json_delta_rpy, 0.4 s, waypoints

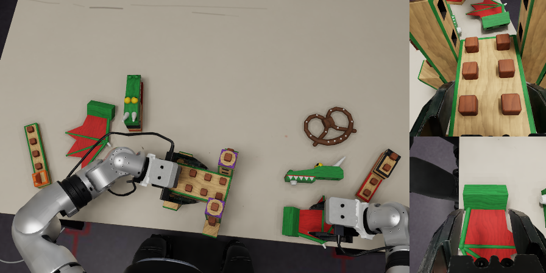R 199 -247 89, 2 65 -76, 100 -3 0, 45. L 251 -4 102, -9 -90 -43, -97 17 -15, 65. Camera 99 -30 919, 30 3 -95, 9 -100 0

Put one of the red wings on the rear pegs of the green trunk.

{"right": {"position": {"x": 0.0, "y": 0.1, "z": 0.0}, "rotation": {"roll": 0.1, "pitch": 0.0, "yaw": 0.0}}, "left": {"position": {"x": 0.3, "y": 4.3, "z": -16.7}, "rotation": {"roll": 2.2, "pitch": 0.2, "yaw": 0.4}, "grip": 0.30}}
